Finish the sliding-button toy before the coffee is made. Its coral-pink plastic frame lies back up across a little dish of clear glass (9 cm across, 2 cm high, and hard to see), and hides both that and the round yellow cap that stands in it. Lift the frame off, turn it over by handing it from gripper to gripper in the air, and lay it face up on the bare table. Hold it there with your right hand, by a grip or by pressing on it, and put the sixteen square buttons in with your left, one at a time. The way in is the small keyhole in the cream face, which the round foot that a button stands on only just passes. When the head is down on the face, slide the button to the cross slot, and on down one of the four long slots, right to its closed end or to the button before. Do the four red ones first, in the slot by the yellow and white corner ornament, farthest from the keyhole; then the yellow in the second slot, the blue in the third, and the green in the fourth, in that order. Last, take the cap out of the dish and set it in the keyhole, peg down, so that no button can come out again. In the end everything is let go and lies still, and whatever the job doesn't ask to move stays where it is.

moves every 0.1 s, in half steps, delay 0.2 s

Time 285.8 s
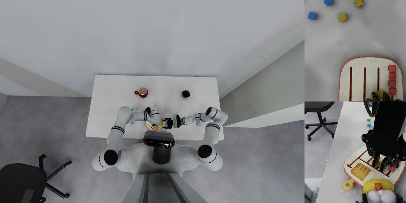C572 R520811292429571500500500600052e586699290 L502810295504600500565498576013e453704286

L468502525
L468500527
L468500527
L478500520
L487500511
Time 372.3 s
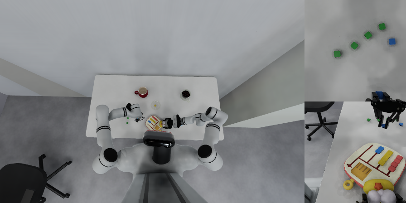C572 R520811293429571500500500600052e586699290 L471805301502600500553500585013e426699286

L564500454500510498490
L542498470500508500490
L540498470500506500490
L547500464500506500490
L562500452500510498490
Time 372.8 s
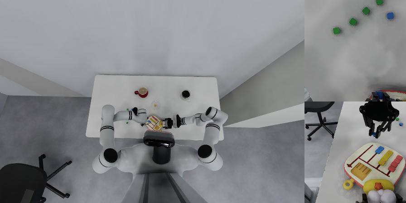C572 R520811293429571500500500600052e586699290 L482805294501600500556499583013e434702286

L540500470500508498490
L540500470500508500490
L544500470500506500490
L549500464500508498490e539518491
L534500475
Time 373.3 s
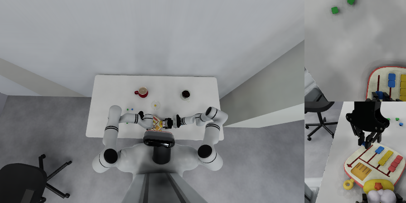C572 R520811293429571500500500600052e586699290 L494805284503600499561499579013e443704286

L527500482
L521504486500502500490
L517508490
L513508491500502500490
L511508493
